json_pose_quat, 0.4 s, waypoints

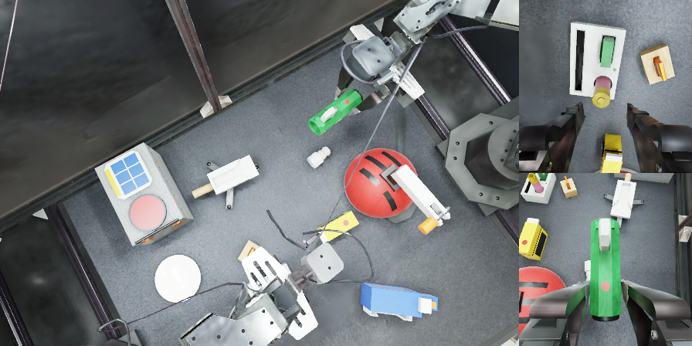R 245 -192 186, -7 61 -79, 99 12 0, 31. L 33 67 99, -2 -12 -99, 99 9 -4, 42. Camera 131 52 753, 15 -8 -99, -51 -86 0
{"right": {"position": [0.245, -0.192, 0.186], "rotation": [0.240, -0.626, -0.710, -0.215], "gripper": 0.031}, "left": {"position": [0.033, 0.067, 0.099], "rotation": [0.033, 0.671, 0.739, -0.054], "gripper": 0.042}}

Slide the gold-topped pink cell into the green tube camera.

{"right": {"rotation": [0.240, -0.627, -0.709, -0.216], "gripper": 0.000}, "left": {"position": [0.028, 0.066, 0.087], "rotation": [0.042, 0.674, 0.737, -0.037]}}
